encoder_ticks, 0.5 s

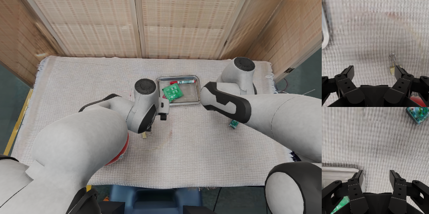R joints -18 24 16 -120 -7 144 37, 585 -264 98, 1 4 -100, -99 -17 -2, 49. L joints -31 19 8 -131 -6 149 25, 482 43 74, -2 0 -100, -100 -2 2, 76. Camera 219 -14 889, 38 1 -92, 5 -100 2
1839,2321,2232,679,1970,3683,2473,49,1692,2268,2133,557,1985,3742,2330,76

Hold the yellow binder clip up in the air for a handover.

1740,2263,2243,592,1950,3713,2201,55,1666,2236,2149,419,1963,3858,2215,82
